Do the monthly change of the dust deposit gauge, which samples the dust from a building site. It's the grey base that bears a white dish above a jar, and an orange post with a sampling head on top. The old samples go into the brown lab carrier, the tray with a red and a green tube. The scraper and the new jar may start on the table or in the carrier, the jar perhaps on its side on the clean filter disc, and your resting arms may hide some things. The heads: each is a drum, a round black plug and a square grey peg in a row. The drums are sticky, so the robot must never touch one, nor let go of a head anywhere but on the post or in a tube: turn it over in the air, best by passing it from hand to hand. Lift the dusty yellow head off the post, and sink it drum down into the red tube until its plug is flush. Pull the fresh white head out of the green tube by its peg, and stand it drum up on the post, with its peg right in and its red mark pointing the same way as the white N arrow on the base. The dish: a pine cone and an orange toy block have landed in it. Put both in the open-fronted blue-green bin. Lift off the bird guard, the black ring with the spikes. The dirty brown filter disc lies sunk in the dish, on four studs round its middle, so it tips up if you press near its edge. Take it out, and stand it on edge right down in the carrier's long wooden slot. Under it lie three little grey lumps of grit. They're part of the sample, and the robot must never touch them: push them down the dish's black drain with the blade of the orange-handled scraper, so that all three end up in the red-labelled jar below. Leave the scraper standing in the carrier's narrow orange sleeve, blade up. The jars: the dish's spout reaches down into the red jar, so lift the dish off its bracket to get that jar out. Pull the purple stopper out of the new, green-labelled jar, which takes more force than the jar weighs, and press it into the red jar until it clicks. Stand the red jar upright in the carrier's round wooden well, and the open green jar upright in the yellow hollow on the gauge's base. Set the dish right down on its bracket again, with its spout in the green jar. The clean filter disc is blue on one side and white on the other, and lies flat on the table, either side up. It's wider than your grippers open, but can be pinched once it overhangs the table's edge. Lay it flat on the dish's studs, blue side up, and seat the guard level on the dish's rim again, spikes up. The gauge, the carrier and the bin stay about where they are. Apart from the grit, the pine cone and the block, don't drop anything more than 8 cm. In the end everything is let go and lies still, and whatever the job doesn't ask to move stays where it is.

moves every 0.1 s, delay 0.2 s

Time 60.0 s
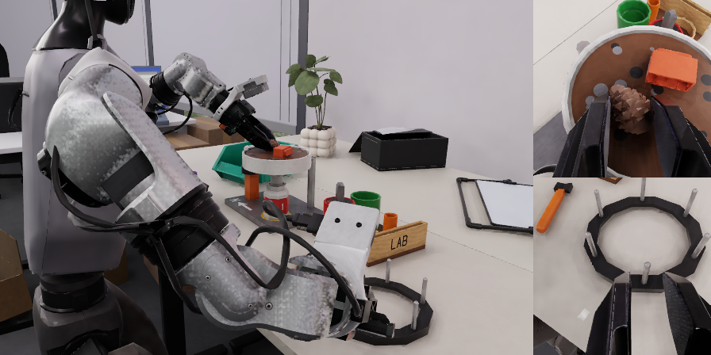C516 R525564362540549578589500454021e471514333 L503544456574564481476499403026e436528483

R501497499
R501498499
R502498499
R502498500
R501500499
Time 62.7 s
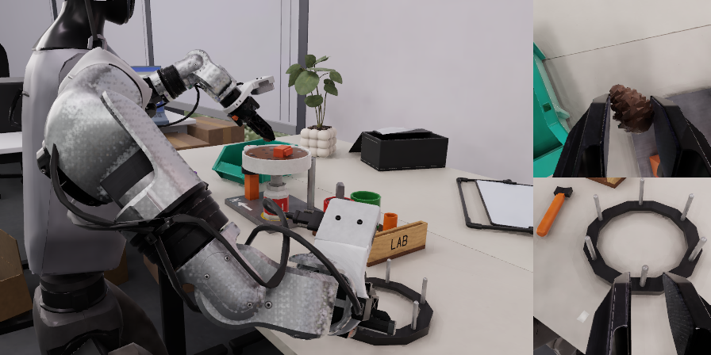C516 R525564361540548578589500454021e471514333 L502548495564574518535493407026e434524484

L485508530500486503490e499504499
L483508532500486504490
L482508530500487505490
L480509531501487505490
L479509531501487506490
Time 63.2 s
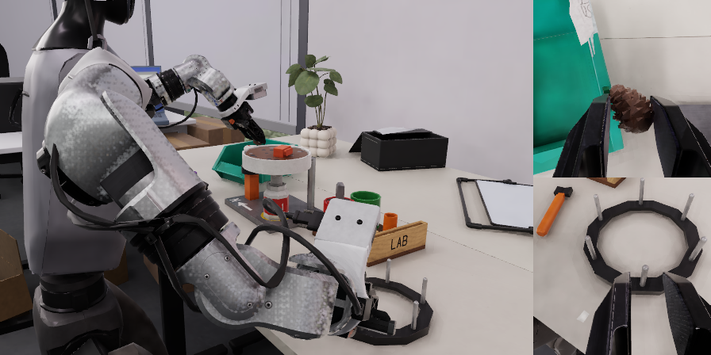C516 R525564361540549578589500454021e471514333 L495554509552580530556495417026e433525484

L483507527502489504490
L488511521501492503490
L494513517502494502490
L495511513502496502490
L499512509
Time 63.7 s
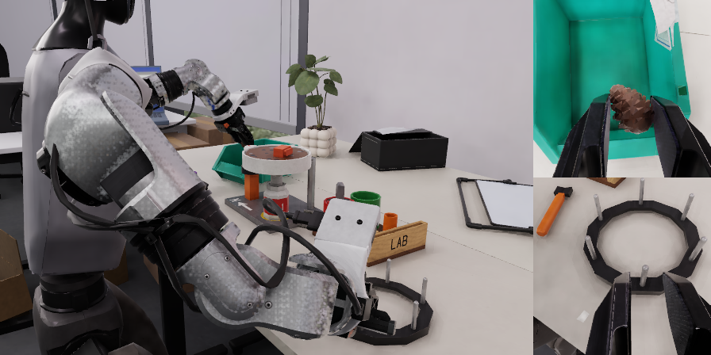C516 R525564361540549578589500454021e471514333 L489558518543582537567499426026e432524485

L503512504
L503514504
L504511503
L503509503
L503508503
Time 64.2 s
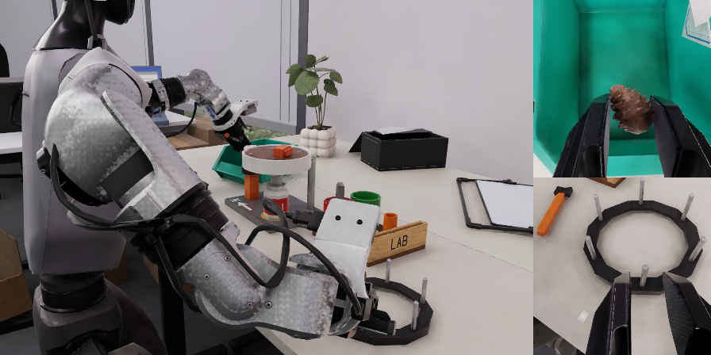C516 R525564361540549578589500454021e471514333 L489565521542582539568500427026e433526484

L504506503
L503506502
L504504502
L504502502
L503500501
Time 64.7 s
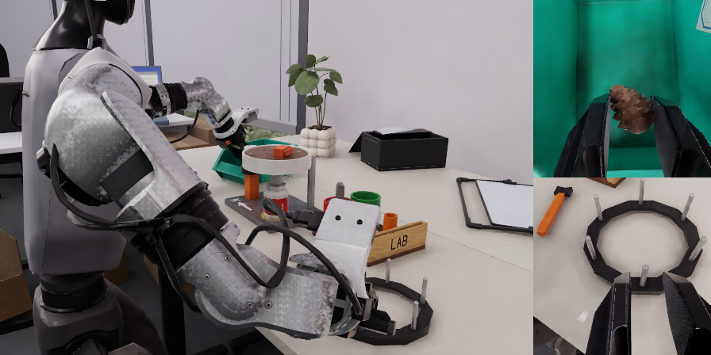C516 R525564361540549578589500454021e471514333 L489568521541582539569500427026e434526484

L503497501
L504496500
L503496500
L503497500
L502498500
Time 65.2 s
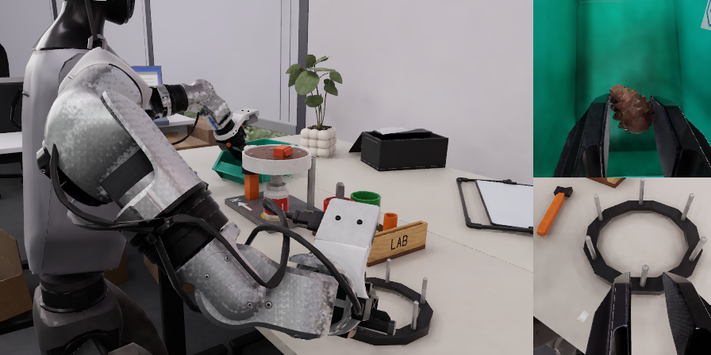C516 R525564361540549578589500454021e471514333 L489569522541582539569500427026e434526483

L502497500
L501498500
hold
hold
hold
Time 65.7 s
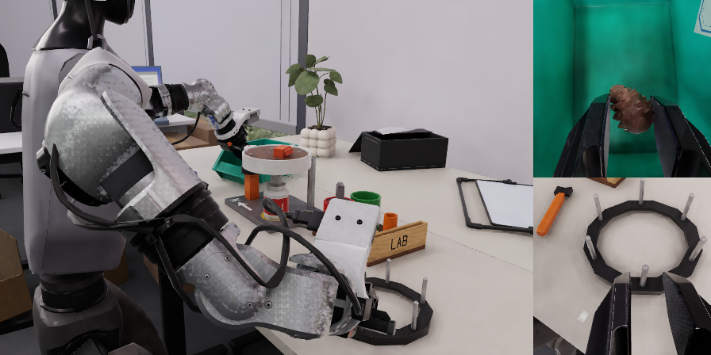C516 R525564361540549578589500454021e471514333 L490568522542582539568500427026e434526484

L500500500500499501516
L500500500500499501516
L499501500499499501514
L499503499
L500502499
hold
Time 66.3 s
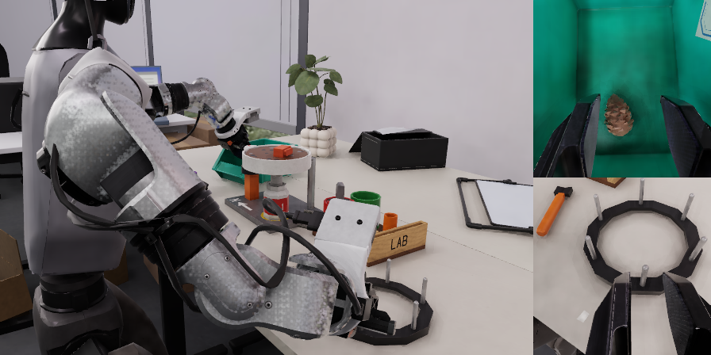C516 R525564361540549578589500454021e471514333 L490568522541582540569501427040e434526484

hold
L497485496
L494469493
L496463490500502498500
L498468489500503498500
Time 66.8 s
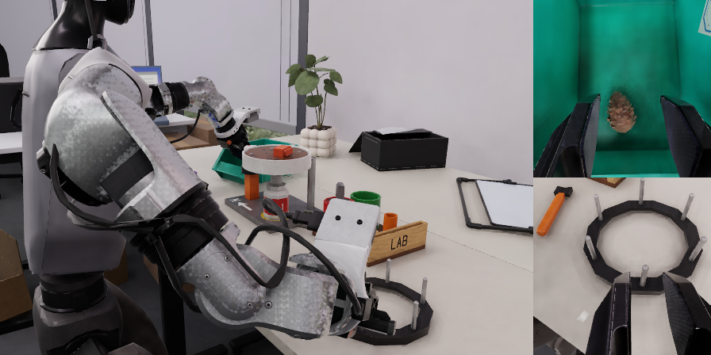C516 R525564361540549578589500454021e471514333 L489564521540582540569502427040e434525484

L510474483500509496500
L520477476501514495500
L517484482501511496500
L518486479501512496507
L520487474500515496507
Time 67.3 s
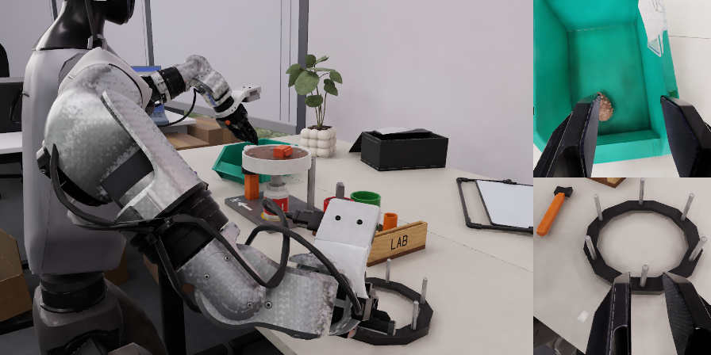C516 R525564361540549578589500454021e471514333 L493553515548580536560500420040e433523485

L521486474500515495500
L518486471500516495500
L517485468500517495500
L515486472500515496500
L514486469500515496500
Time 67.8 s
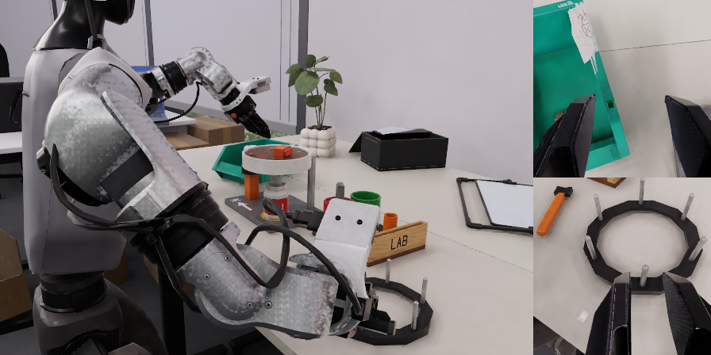C516 R525564361540549578589500454021e471514333 L500547504560576525541498409046e435522485

L513486465499517495500
L511488468499515496500
L509487467499516495500
L508488463499517495500
L506489468499515496500e498494502
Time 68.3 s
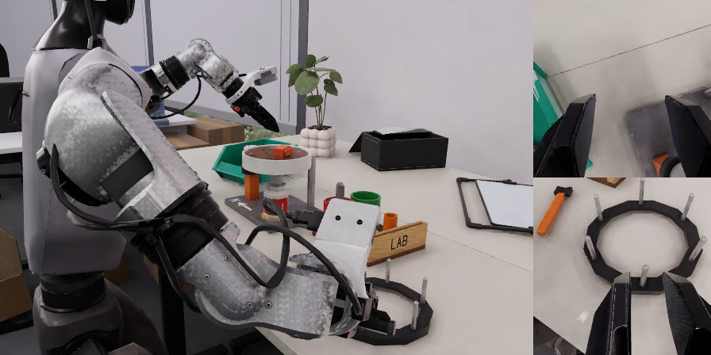C516 R525564361540549578589500454021e471514333 L505542491568572510520495402046e436520485

L503491467499516496500e497493502
L502491463499518496500
L502493467499515496500
L499494467500515496500
L498494463500517496500
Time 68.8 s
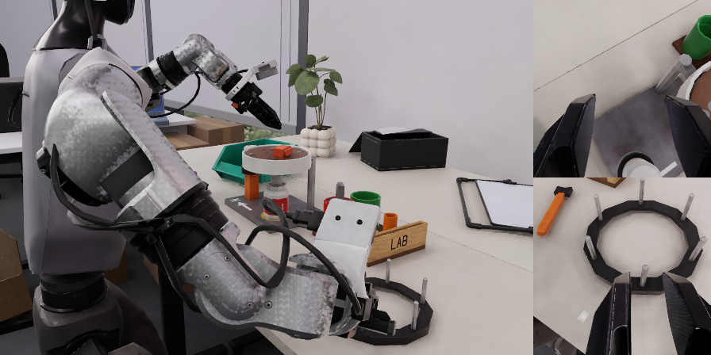C516 R525564361540549578589500454021e471514333 L507538477572569493495495400046e436519485

L498495469499515497500
L496498471500514497500
L495498473501514497500
L495499472501514497500
L497500483500508498500
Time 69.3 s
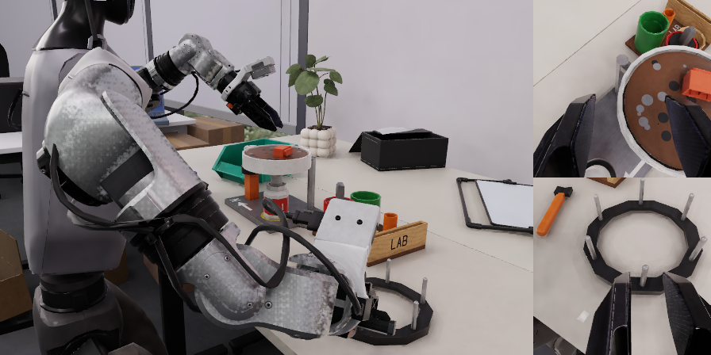C516 R525564361540549578589500454021e471514333 L505536463571566476471495404046e436519485

L497500486500507498500
L496501487500506498500
L497501487500507498500
L497501489500505499500
L498500492500504499500
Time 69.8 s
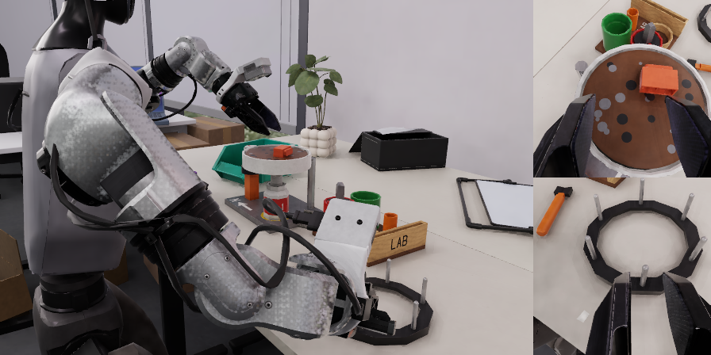C516 R525564361540549578589500454021e471514333 L503537455569564467459497409046e436520485

L498501492500504499500
L498501492500504499500
L499501493500504499500
L499501494500503499500
L500500497
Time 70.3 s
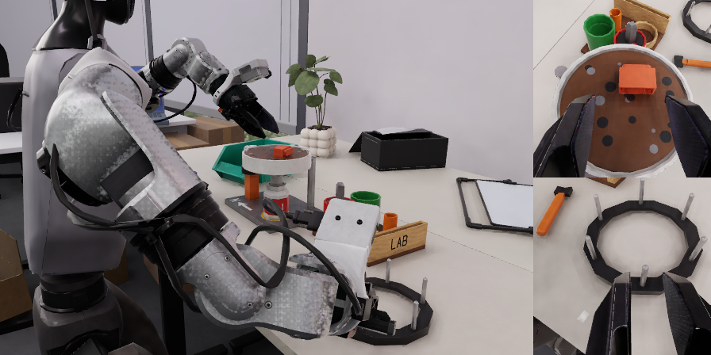C516 R525564361540549578589500454021e471514333 L501537452567564463453498412046e436520485

hold
hold
hold
L507505497
L511510495
L513512495
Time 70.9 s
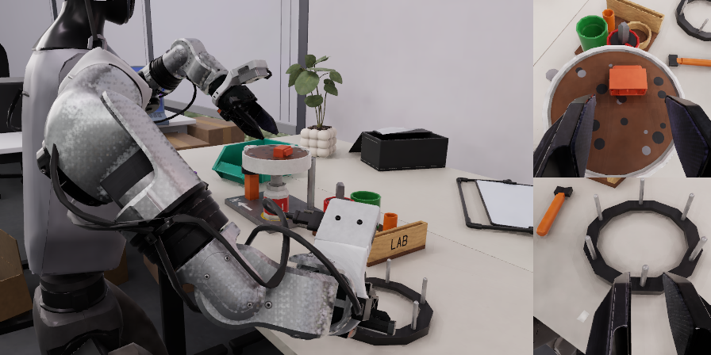C516 R525564361540549578589500454021e471514333 L501537450566564461450499413046e437521484

L509509499
L508507499
L508506499
L508507498
L507505499
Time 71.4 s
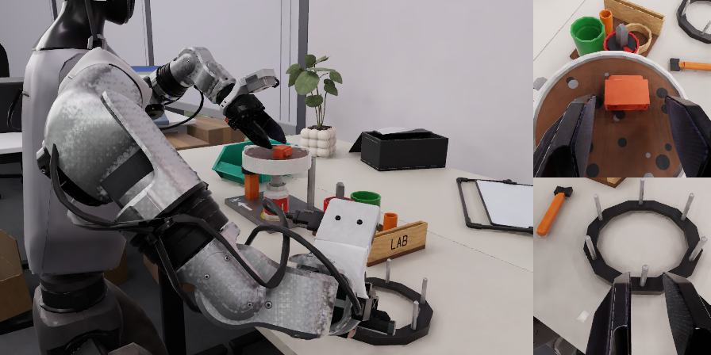C516 R525564361540549578589500454021e471514333 L505542448566564461451498413046e440523483

L507505499
L507505499
L507504499
L504502500
L503500500
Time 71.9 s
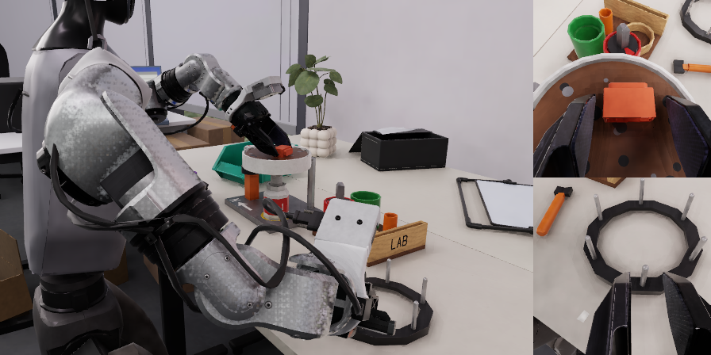C516 R525564361540549578589500454021e471514333 L508544447566564461451498413046e441525482

L502498500501499500460
L501498501501499500460
L500499501501500500467
L500499500500500500471
L500499501500500500471
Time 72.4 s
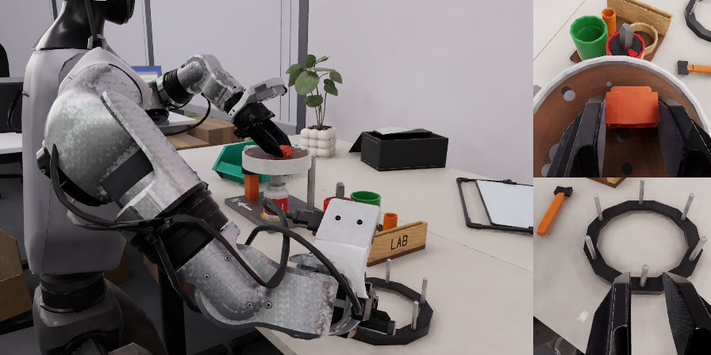C516 R525564361540549578589500454021e471514333 L508544447567564463452499412030e443524481

L500499500500500500471
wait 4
R499494508500495494493 L500486501
R498489516500489489493 L500472502
R497485523501485484500 L498475511500495500490
R498483525501484483500 L495488520499491501490
R496485523501485484500 L492498532499487502490
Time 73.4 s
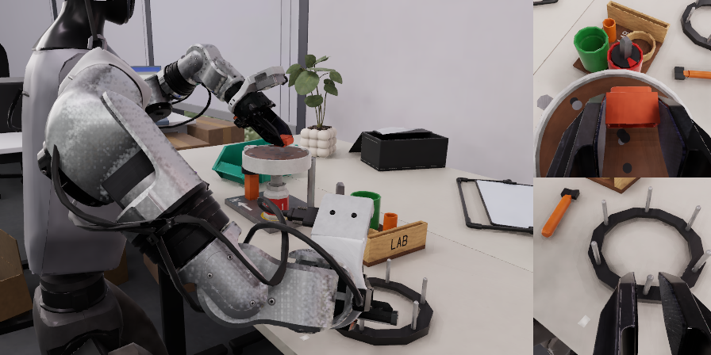C516 R525561365537545581592492462016e471514334 L509537447568564463452500412030e443522482

R496486522501486485500 L492500538499485502490
R497489519501489487500 L492500537500485501490
R497489519501489488500 L492502537500485501490
R496489520501489488500 L492503539500484501490
R496490520501489489500 L493503538499485501490
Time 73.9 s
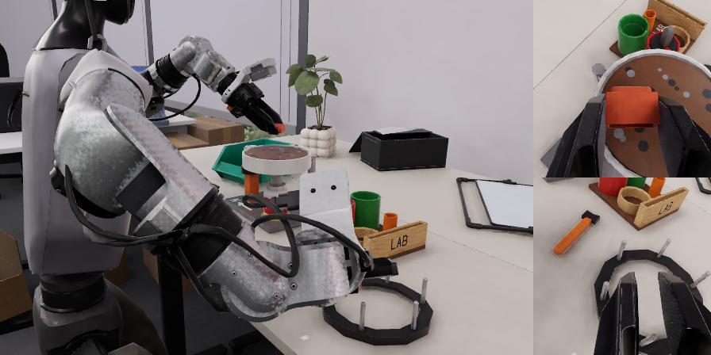C516 R524556374530537588594473480015e472516334 L505537462572566478471499404030e437521484

R495491521501489489500 L493504538499485501490
R494491522502489488500 L493505540499484501490
R494491520502489488500 L493506539500484501490
R494491521502489488500 L493507540501484500490
R494491522501489488500 L492508542501483500490
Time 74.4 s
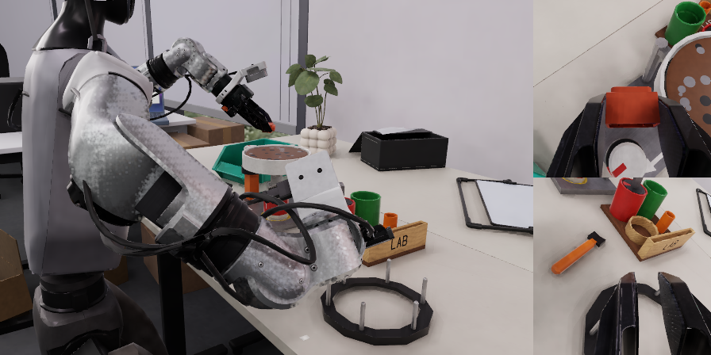C516 R523551383522531593590457493015e474518335 L502540478573568493493497400030e431521486

R494492521501490489500 L492509542501484500490
R493492522501490489500 L492509542501484501490
R493491523502490488500 L491511544501483501490
R493492523502490488500 L491512542501484501490
R492492523502489488500 L490514542501484501490
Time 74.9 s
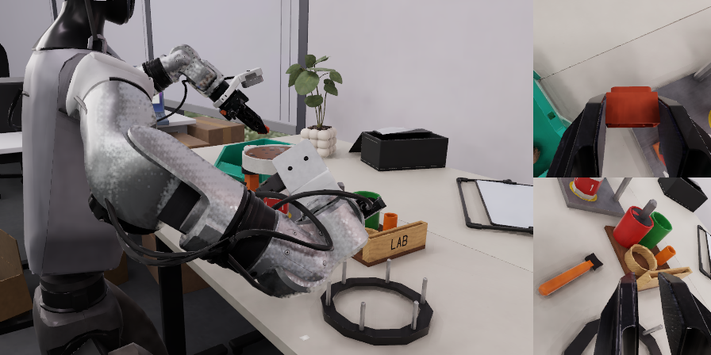C516 R521548392513527596581442505015e477521337 L499544494572569510516497401030e427521486

R492492523501489488500 L490514543502484501490
R492492523501489488500 L489516542502483502490
R492492524502490487500 L489519542502484502490
R492492524502489487500 L490522541501484502490
R493493523501490488500 L490521539501485502490
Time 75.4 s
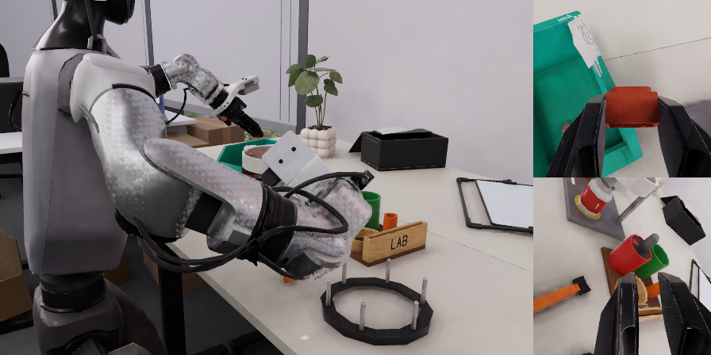C516 R519545402504523597568429515015e480524340 L496550511567570526539498408030e426522486

R492492525502488486500 L493523533501488502490
R491492529502487484500 L496524530502490502490
R491492530502486483500 L502532523502494502490
R491495527501488483500 L506537518502496502490
R493497520500490487500 L505532513502498502490
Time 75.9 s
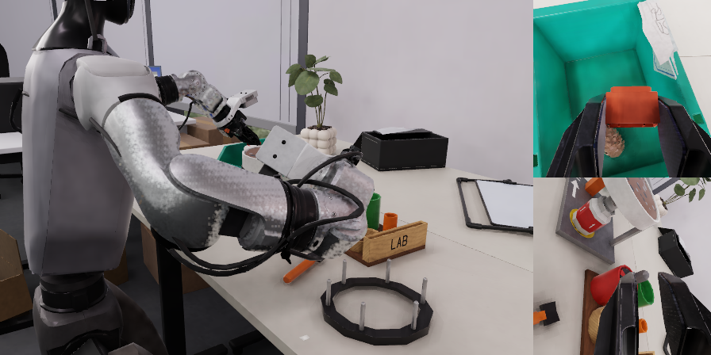C516 R516541415490521597546414523015e486529346 L495562524560571537554497416030e430525485

R493496521500490486500 L501518510503499502490
R493494524501488484500 L498506506503500502490
R491495528501486482500 L499501502
R491496526501486481500
R493498517500490487500
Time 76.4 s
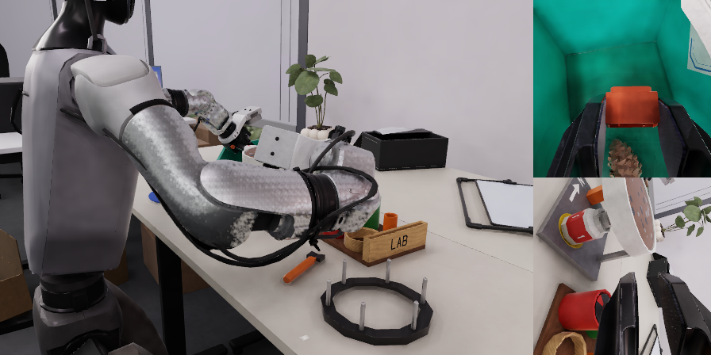C516 R514539424481523596524407527015e491531353 L496568527559571539556498417030e435527483

R494499514500491488500
R495497515501491489500
R494496517501490488500
R496498510500493492500
R496498508500494493500
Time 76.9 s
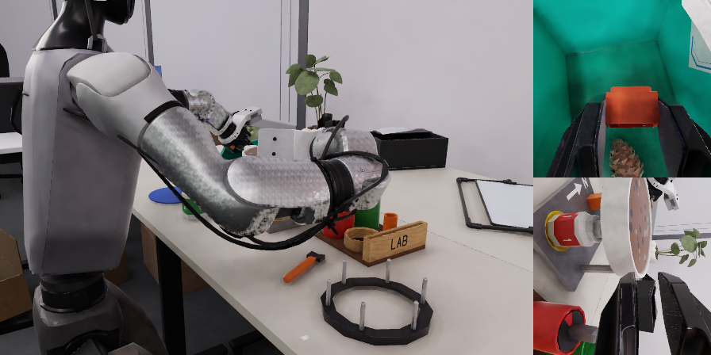C516 R512539432473526592503404528015e496533361 L496568527558571539556500417030e435527483

R496497509501495493500
R495496511501494492500
R496495510502494492500
R497493510502494492500
R497494509502495492500
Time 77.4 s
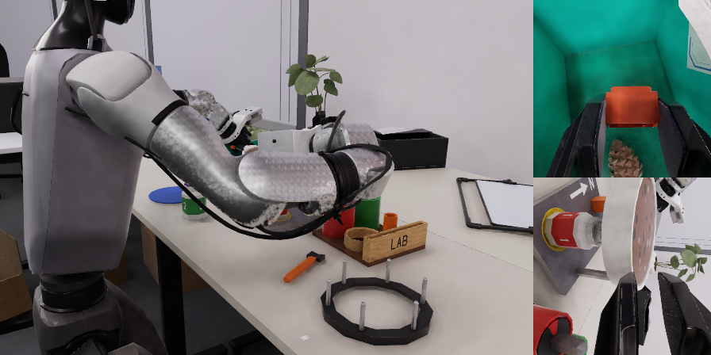C516 R510540435469530590493405529015e498532366 L496568527559571539555500417030e435527483

R498494506502496494500
R498494504502497496500
R499493503502498498500
R498493503
R498493503502498498500
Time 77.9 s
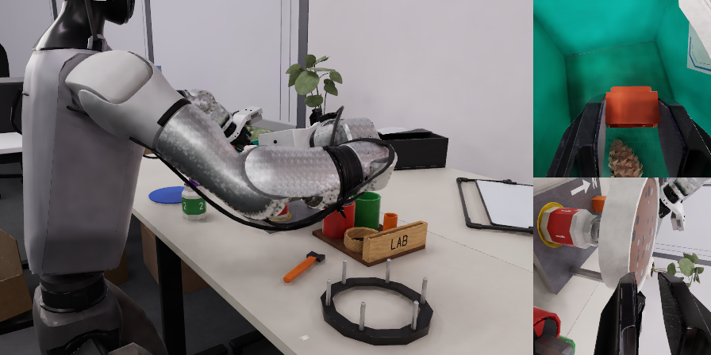C516 R510540436467532589487405529015e499532369 L496568527559571539555500417030e435527483

R497493503502498498500
R497494502
R498496502
R499497501
hold
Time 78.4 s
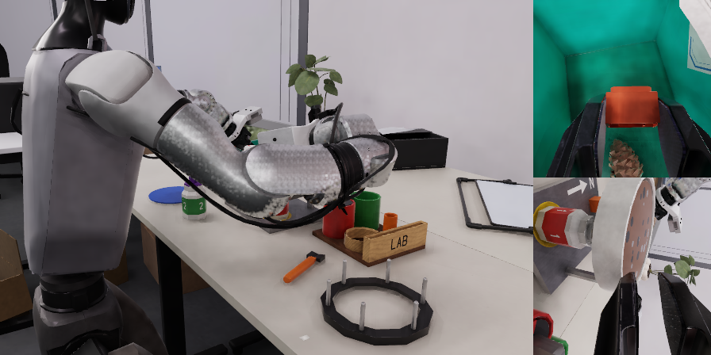C516 R510539437466531589485405528015e500532369 L496568527559571539555500417030e435527483

hold
hold
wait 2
L500500500500500500516
L500500500500500500516
L500500500500500500514
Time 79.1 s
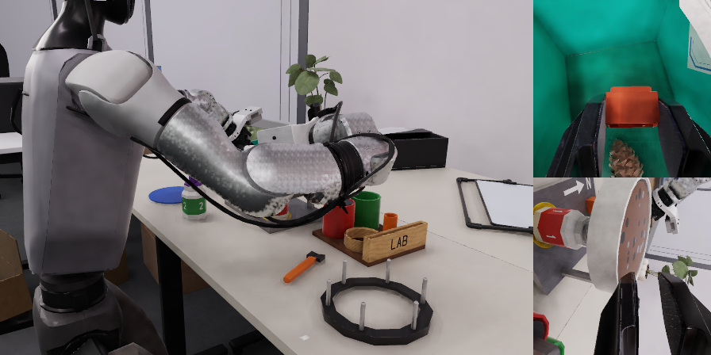C516 R509538437466531589485405527015e500531370 L496568527559571539555500417031e435527483

hold
hold
hold
hold
L495486497
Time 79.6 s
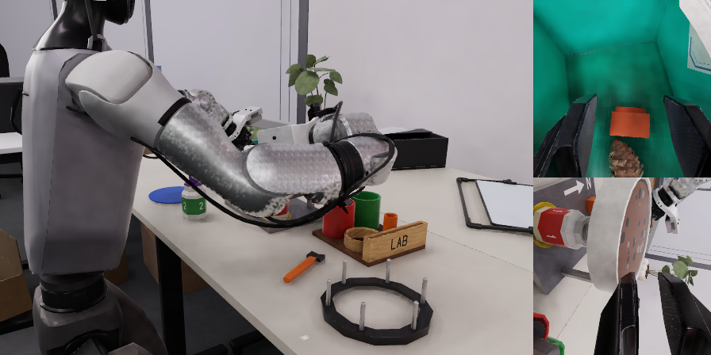C516 R509538437466531589485405527015e500531370 L496568527559571539555500417045e433526484

L490472494
L490466488498501499500
L494470482497503498500
L498469470496509496500
L501466459496514495500
L505468453496516494460
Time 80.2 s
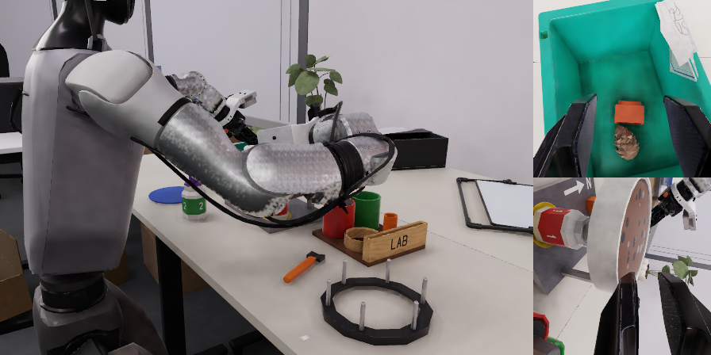C516 R510538437466531589485405527015e500531370 L492555523560570538553501415045e428523485

L507473454496515494460
L506477458497514494469
L503485473498509496489
L503488472499509496500
L504490468499511497500
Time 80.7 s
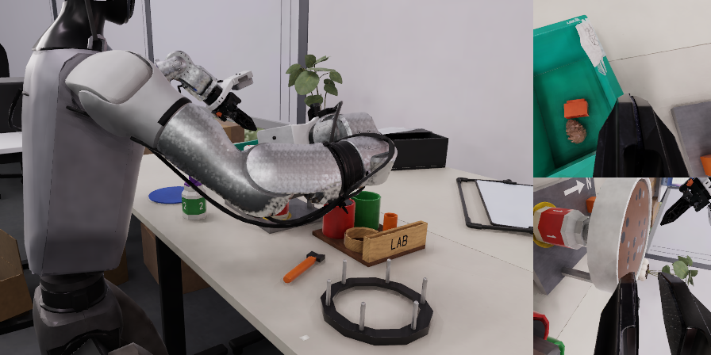C516 R510538437466531589485405527015e500531370 L494544506572566521533495406000e422522486

L505488459500513496500
L503492472500509497500
L503495471500509498500
L504497467500510499500
L506496457500513500500
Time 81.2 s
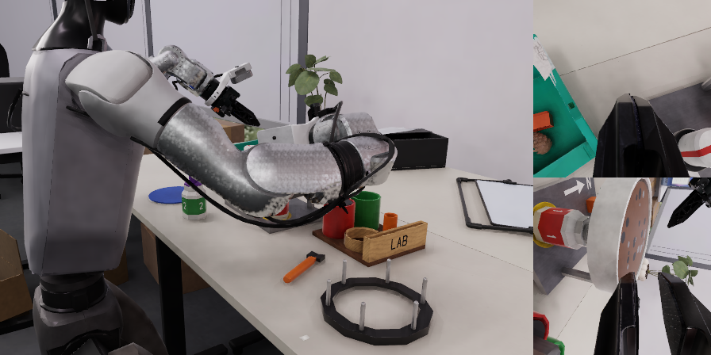C516 R510538437466531589485405527015e500531370 L496540493577563512518496402000e422522486

L504498469499509500500e510508498
L502503469499509503500e513509498
L502505466500509504500
L503503460501511504500
L501506470500509504500
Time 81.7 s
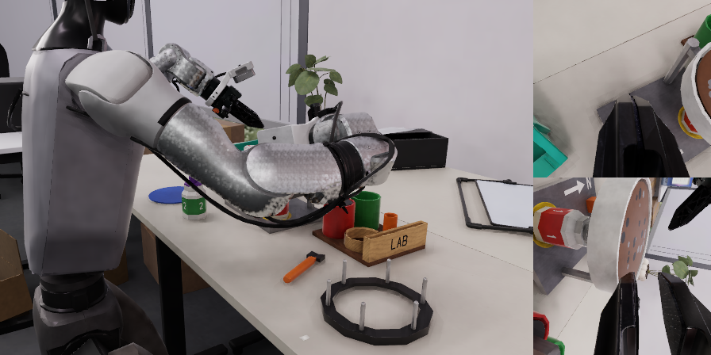C516 R509538437466531589485405527015e500531369 L498538479578563501503498400000e426524485

L499508473500507506500
L499509475500506506500
L500509472499507506500
L499509477499506506500
L499506485498503504500
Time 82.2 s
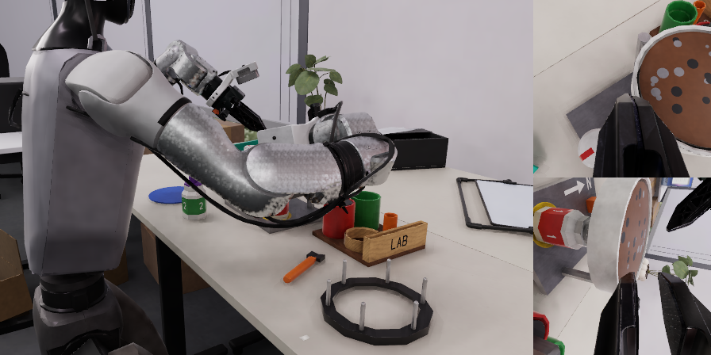C516 R509538437466531589485405527015e500531369 L499540467574567494492501400000e431524485

L499509491498501503500
L499511494498500502500
L500511494498501502500
L500511496
L500511499
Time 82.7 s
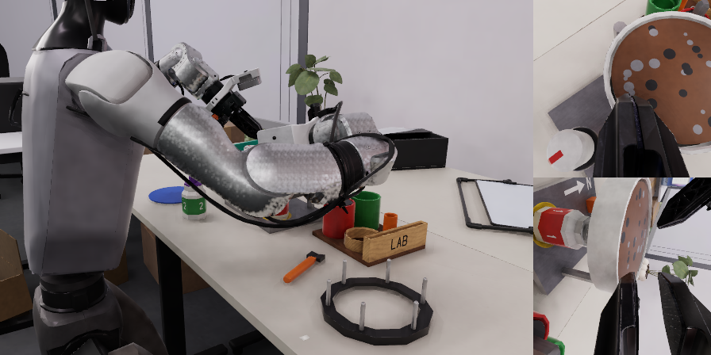C516 R510538437466531589485405527015e500531369 L499542462571570492488500401000e432523485

L500511499e496504499
L500510499
L500507499
L500505500
L499505500
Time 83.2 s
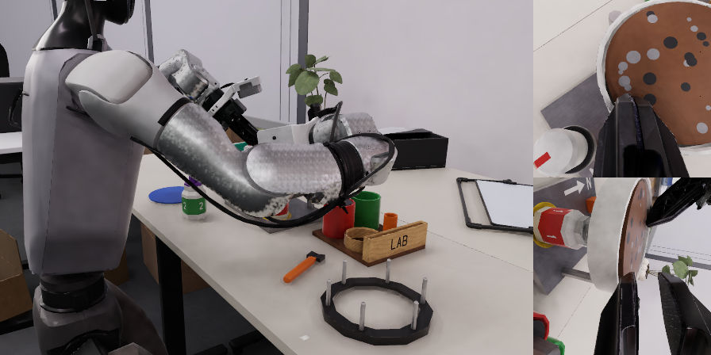C516 R509538437466531589485405527015e500531369 L499545462571570492488500401000e431524485

L499504500
L499504500
L499504500
L499504500
L499503500
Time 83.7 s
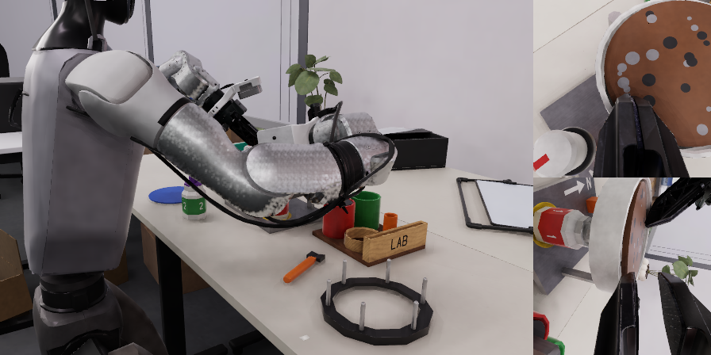C516 R509538437466531589485405527015e500531369 L499546462571570491488500401000e431524485

L499503500
L499503499
L499502499
hold
hold
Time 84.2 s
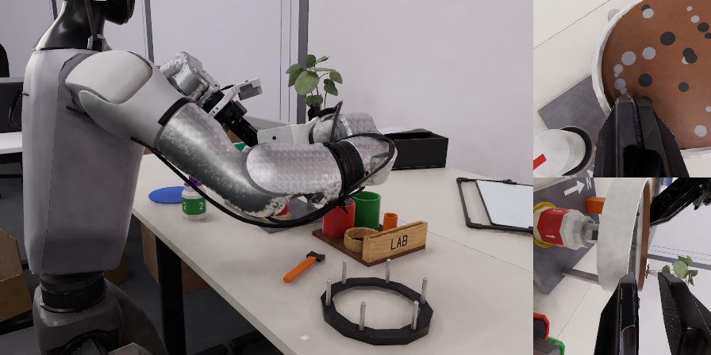C516 R509538437466531589485405527015e500531370 L499546462571570491488499401000e431524485

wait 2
R499501507499500502500
R497502513498499503500
R497501513498499503500
R498501511498499502500
R498502510498500501500
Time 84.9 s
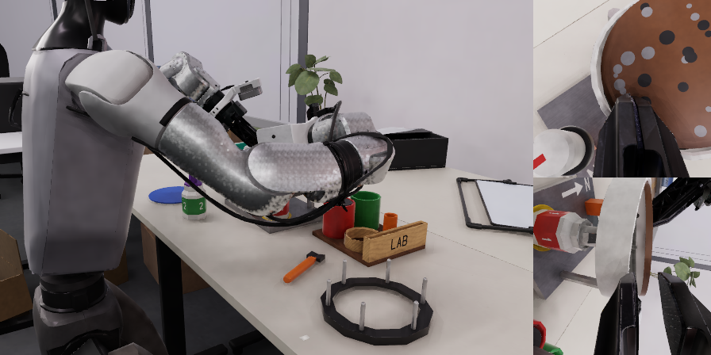C516 R509538440465532588487405529015e500531371 L499546462571570491488499401000e431524485

R497501511498500500500
R498501508
R497502507498499499500
R497502508498499498500
R496503509497499498500
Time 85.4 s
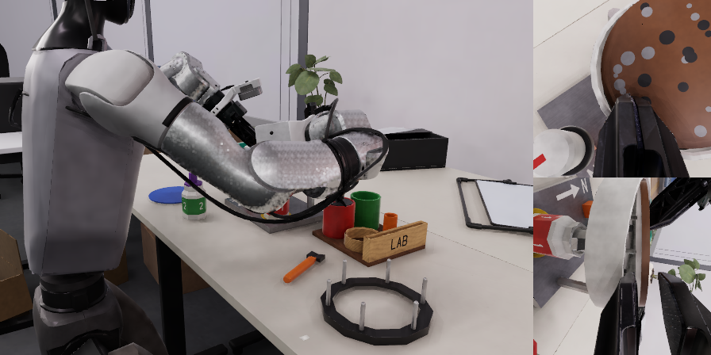C516 R508539443464533588488406530015e500532373 L499546462571570491488499401000e431524485

R497502507497500498500
R498502504
R499502502
R500501501500500499485
R500501501500500500485
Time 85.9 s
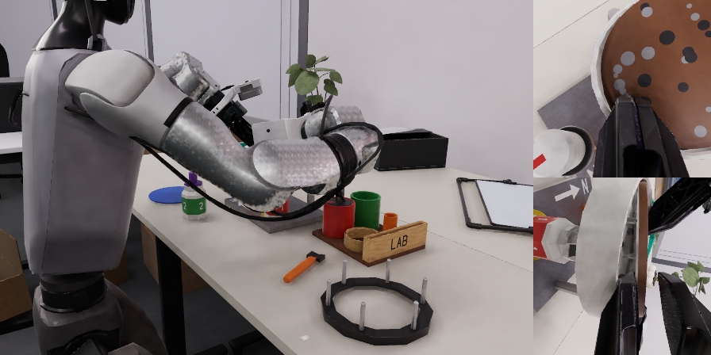C516 R507539446465535587486406533015e501531374 L499546462571570491488499401000e431524485

R500501501500500500495e502496499
Re502496498
hold
hold
hold
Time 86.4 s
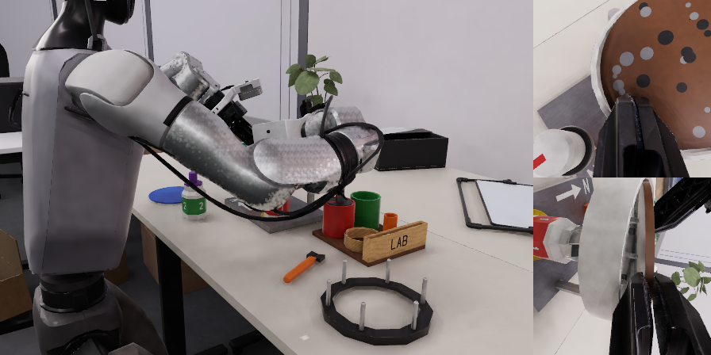C516 R507540446465536587486407533005e501531374 L499546462571570491488499401000e431524485

hold
hold
hold
L499497501
L499493501
L496484501
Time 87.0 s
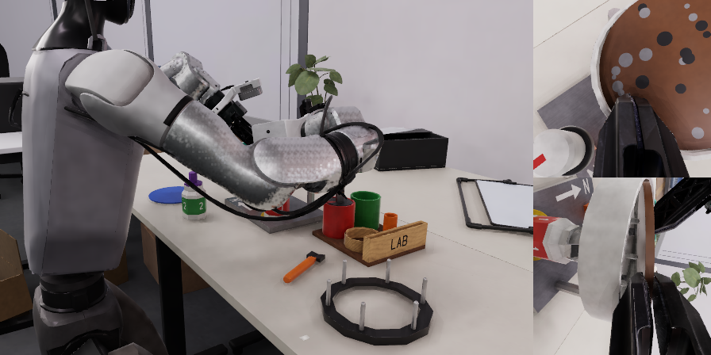C516 R507540446465536586486407533005e501531374 L499546462571570491488499401000e431523485

L495476503501502498500
L498478501500502497500
L500486498499502497500e493481504
L503492497498501497500e496488502
L503493497498500497500
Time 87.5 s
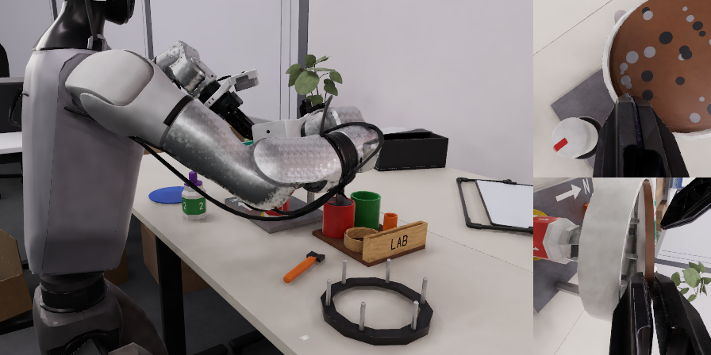C516 R507540446465536586486407533005e501531374 L496542464569572492486501401000e430519486

L504493496498500497500
L504492498499500497500
L503493499
L501496500
hold
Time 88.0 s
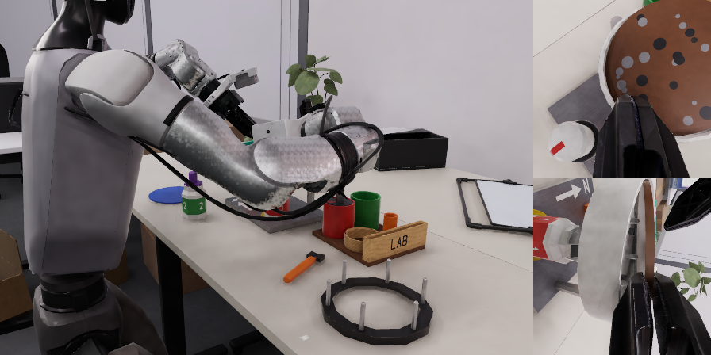C516 R507540446465536586486407533005e501531374 L497541463571570490486500401000e429517487

hold
hold
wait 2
L497495500506505499500
L495490501511510498500
R500485500 L495484504515515499500
